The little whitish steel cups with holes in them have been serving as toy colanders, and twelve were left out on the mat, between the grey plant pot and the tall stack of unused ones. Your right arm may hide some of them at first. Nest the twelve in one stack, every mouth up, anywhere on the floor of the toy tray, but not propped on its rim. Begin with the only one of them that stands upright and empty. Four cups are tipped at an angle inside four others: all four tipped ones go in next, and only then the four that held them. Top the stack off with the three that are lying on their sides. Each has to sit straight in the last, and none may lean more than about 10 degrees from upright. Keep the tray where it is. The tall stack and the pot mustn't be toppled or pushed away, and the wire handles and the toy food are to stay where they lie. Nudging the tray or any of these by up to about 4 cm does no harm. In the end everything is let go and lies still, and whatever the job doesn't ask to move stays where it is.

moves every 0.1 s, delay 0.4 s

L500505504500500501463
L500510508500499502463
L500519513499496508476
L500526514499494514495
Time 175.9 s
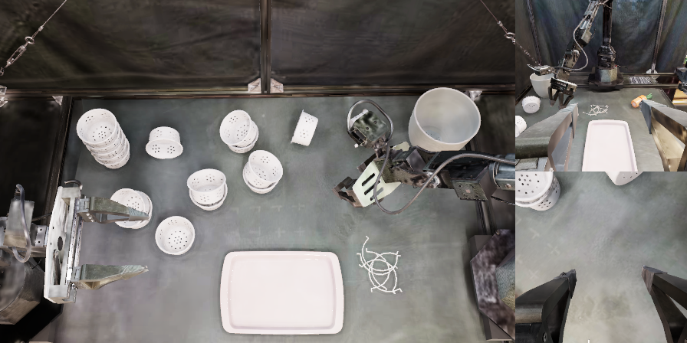C567 R537727341453584526573520566067 L458664293600501503503495400065

L500528512498493518500
L500525510497492519500
L501522510495494519500
L501512505498493511500
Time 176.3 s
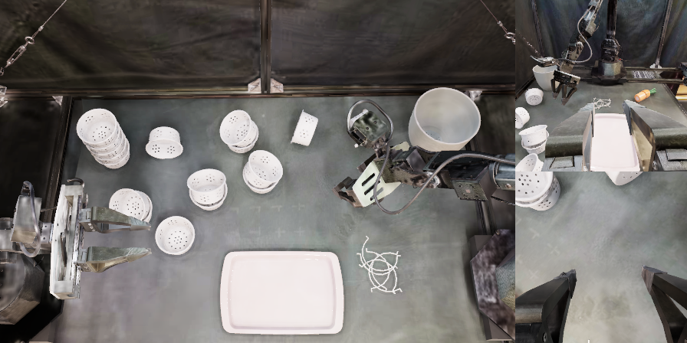C567 R537727341453584526573520566067 L458669296600507505506494400029

L502512505498492511500
L502514506500492513500
L502519506502492518500
L502520507503493519500
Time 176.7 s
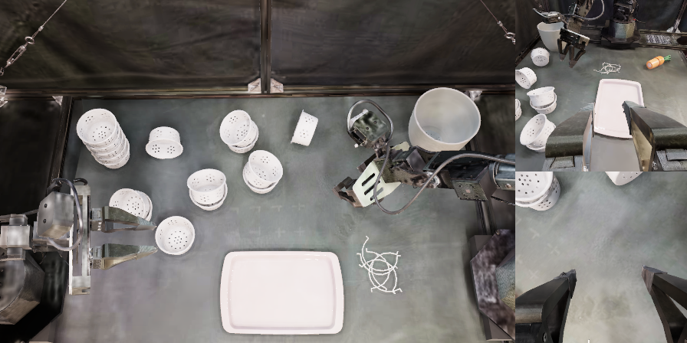C567 R537727341453584526573520566067 L458680299594531511514492401029

L502520508500493518500
L502521507497492518500
L502522506497492518500
L502521505496492518500
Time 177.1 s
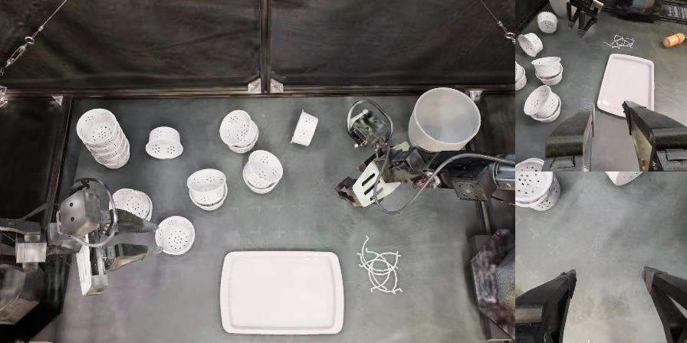C567 R537727341453584526573520566067 L457688301585550518525492404029

L502521504497492518500
L502521504497492518500
L502520504497492517500
L502518504497493515500
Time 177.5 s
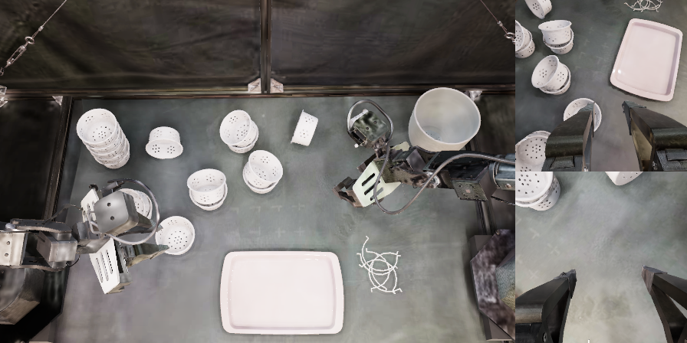C567 R537727341453584526573520566067 L457698304568569524536497407029

L503517504497493514500
L503515505498494510500
L503512504499496507500
L504506503499498503500
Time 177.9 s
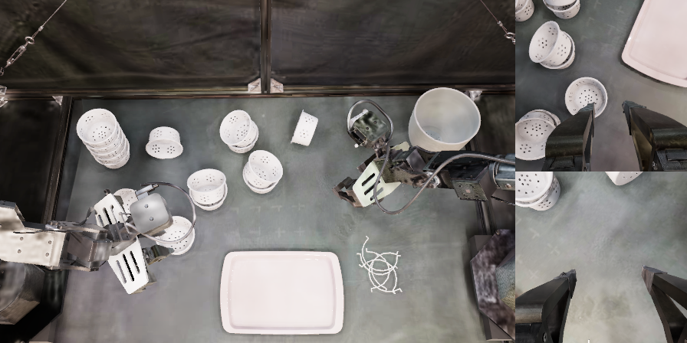C567 R537727341453584526573520566067 L457708305548584526544502410029

L504504503
L505503503
L505503503
L503501502
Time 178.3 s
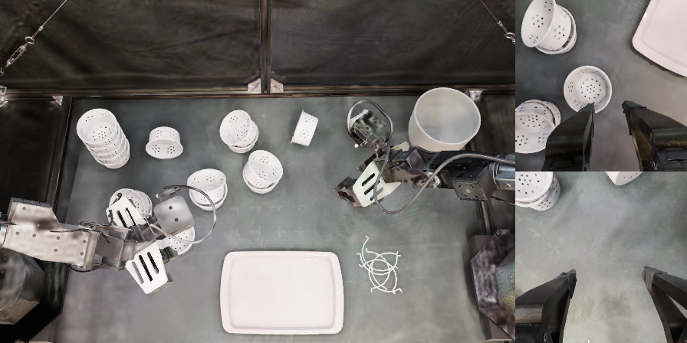C567 R537727341453584526573520566067 L456715306534590526549507413029

L501502502
L501504502
L501505502
L500502503
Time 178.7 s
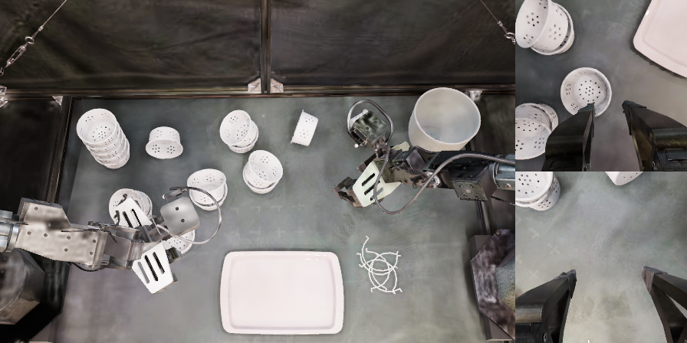C567 R537727341453584526573520566067 L458718306533591525548507413029

L500499502
L500497502
L500497501
L500497501
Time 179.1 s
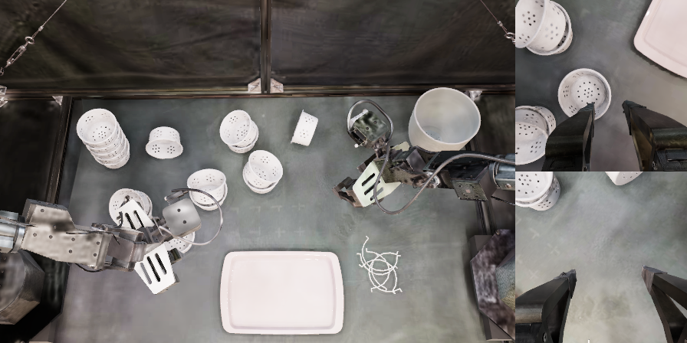C567 R537727341453584526573520566067 L458720306533591525548507413029

L500497502
L500497501
L500496501
L501496500
L500498500
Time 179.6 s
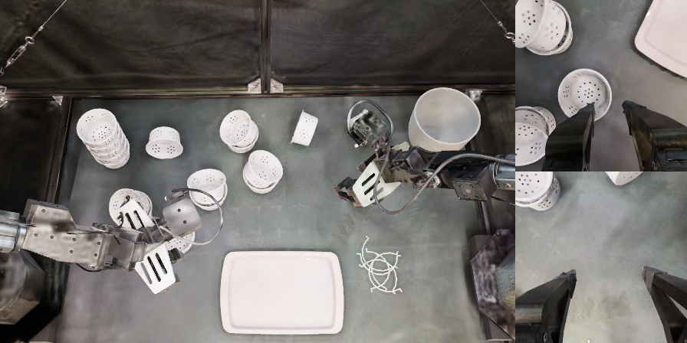C567 R537727341453584526573520566067 L458721307533591526549507413029

hold
hold
hold
hold
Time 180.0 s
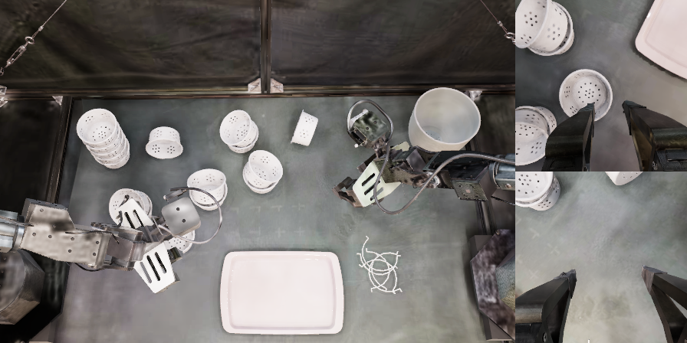C567 R537727341453584526573520566067 L458720307534590526549506413029

L503506500
L505513500
L506522500500499501500
L505526501
L503527502
L503527502
L501523502
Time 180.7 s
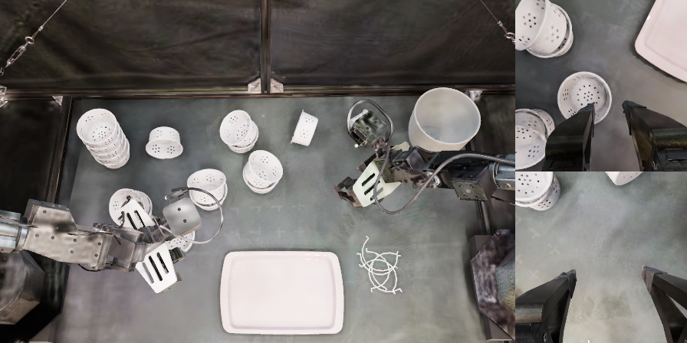C567 R537727341453584526573520566067 L459722307535590526550506414029

L500518501
L499512501
L499507501
L499505501500500501494
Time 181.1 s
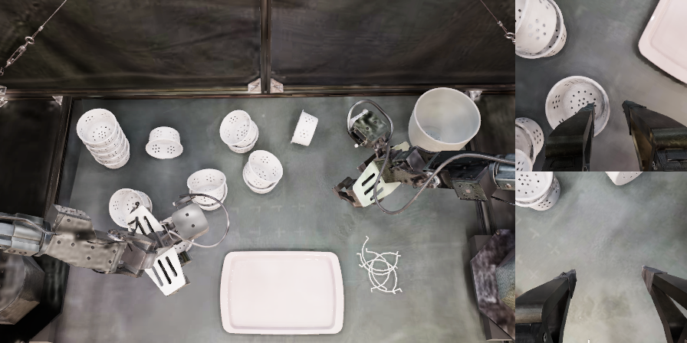C567 R537727341453584526573520566067 L461730308534590526551506414029

L498504500500500501494
L498504500500500501474
L498504500500500501477
L498503500500500501490
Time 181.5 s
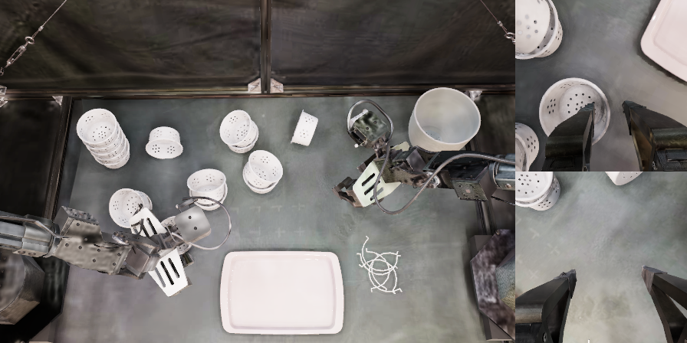C567 R537727341453584526573520566067 L461732308534590526550506414028

L499502500
L499502500
L499502500
L501493500
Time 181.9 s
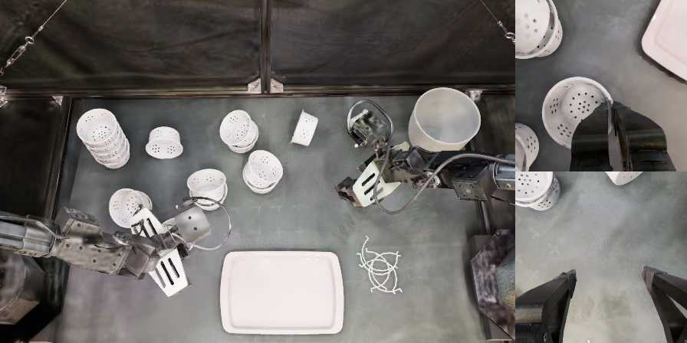C567 R537727341453584526573520566067 L461733308534590527550506414002

L503483501
L510475498500501500500
L519468495499502498500
L530470488499507497500
L537474483500511497500
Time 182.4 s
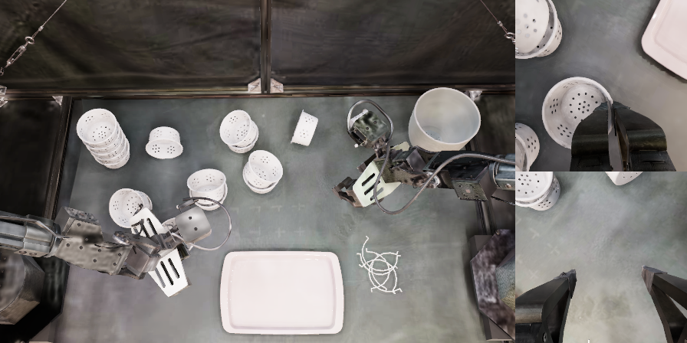C567 R537727341453584526573520566067 L460733308533591526550507413002

L531481485500509497500
L530486484500509499500
L534487483500511499500
L538487480499513498500
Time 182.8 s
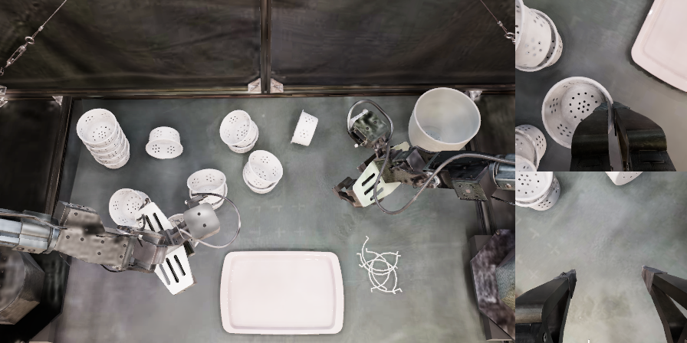C567 R537727341453584526573520566067 L465725307533591525546507411002

L538488479499513498500
L536490480499512498500
L535491480500511498500
L533491480500511498500
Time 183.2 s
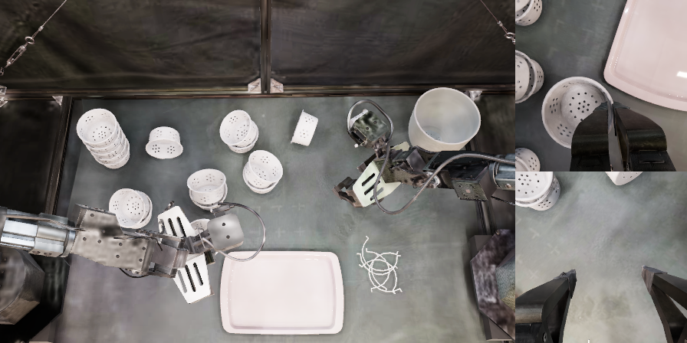C567 R537727341453584526573520566067 L475722302536591521535508407002

L532491481500510498500
L530492482500510498500
L528492482499509498500
L526494482499509497500
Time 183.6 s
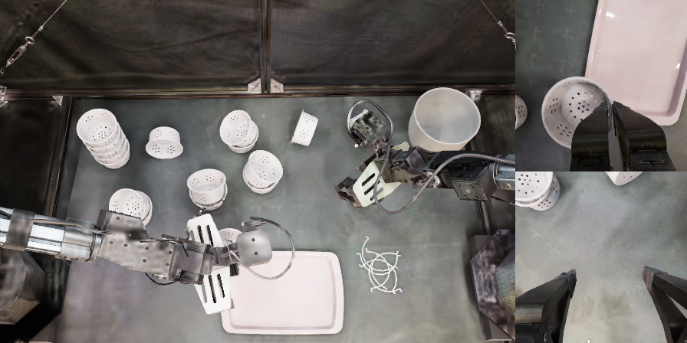C567 R537727341453584526573520566067 L486721297538591515522507403002

L525495482499508497500
L522497482500507497500
L520498483500505497500
L516496486500504497500
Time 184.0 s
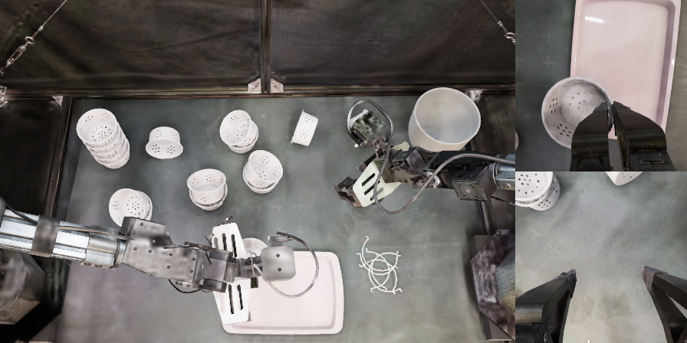C567 R537727341453584526573520566067 L494721292539592511511507401002

L513496488500503497500
L511496489500503497500
L509497490499502497500
L509495491499502496500
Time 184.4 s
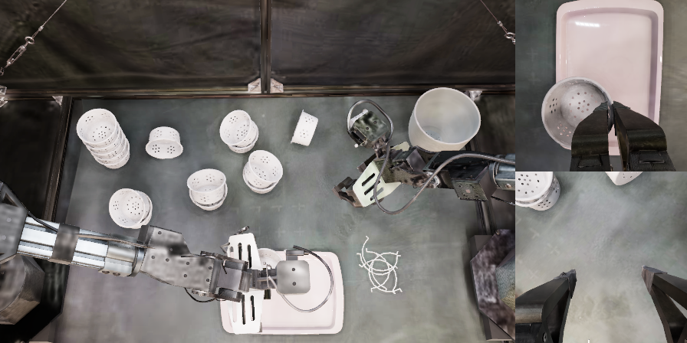C567 R537727341453584526573520566067 L499724288539592508506507400002

L508495491499501496500
L506497491500501497500
L505498490
L505496492
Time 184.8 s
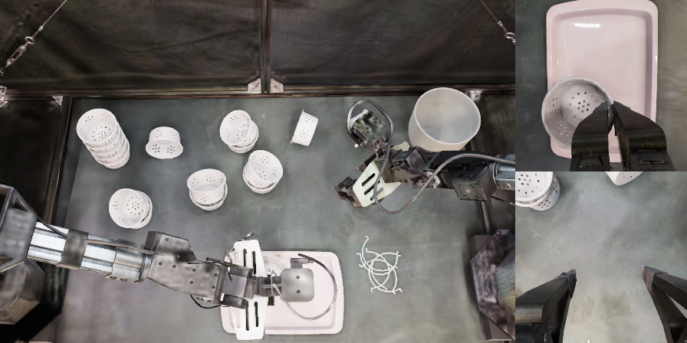C567 R537727341453584526573520566067 L500726286539592508504507400002

L504495493
L504494495
L504493495
L504493495
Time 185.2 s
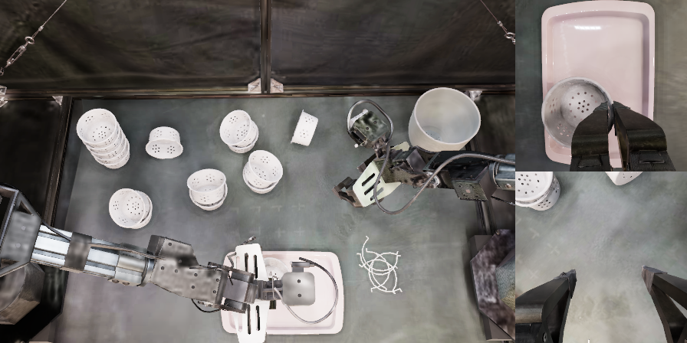C567 R537727341453584526573520566067 L501727285540591508504507400002

L504493495
L504493496
L503494497
L503494499
L503494499
L502495500
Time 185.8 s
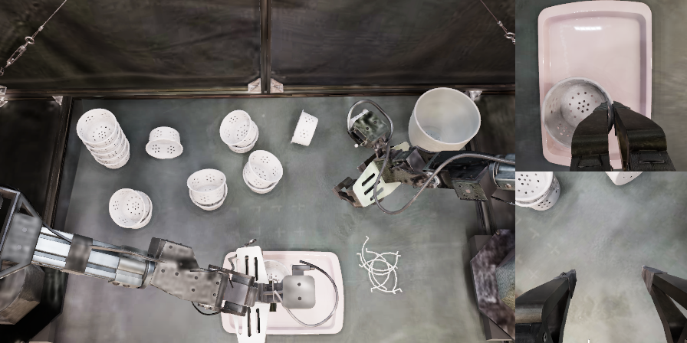C567 R537727341453584526573520566067 L501727284540591508503507400002

L502495500
L502495500
L501497500
L501498500
hold
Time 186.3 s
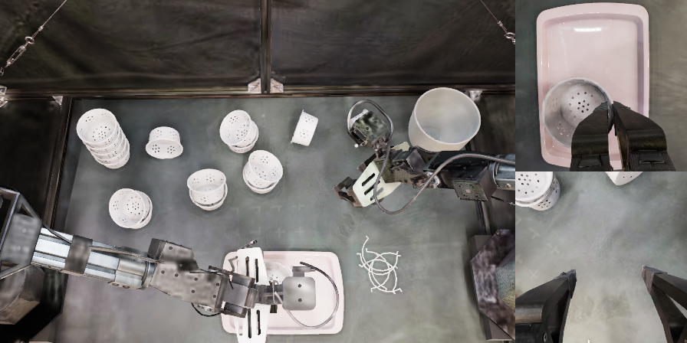C567 R537727341453584526573520566067 L502727284541591507503507400002

hold
hold
hold
L499508497498500501500
